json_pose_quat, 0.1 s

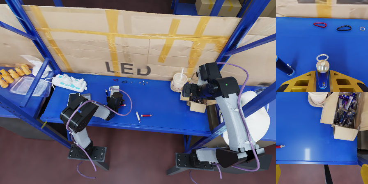R 273 -253 313, 44 1 -90, 0 -100 -1, 93. L 381 199 63, 87 12 -47, 11 -99 -5, 11. Camera -158 23 967, 53 2 -85, 7 -100 2
{"right": {"position": [0.273, -0.253, 0.313], "rotation": [0.005, -0.974, 0.003, -0.227], "gripper": 0.093}, "left": {"position": [0.381, 0.199, 0.063], "rotation": [0.050, -0.857, -0.035, -0.511], "gripper": 0.011}}

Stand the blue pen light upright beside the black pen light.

{"left": {"position": [0.397, 0.208, 0.085], "rotation": [0.050, -0.804, -0.075, -0.588], "gripper": 0.000}}
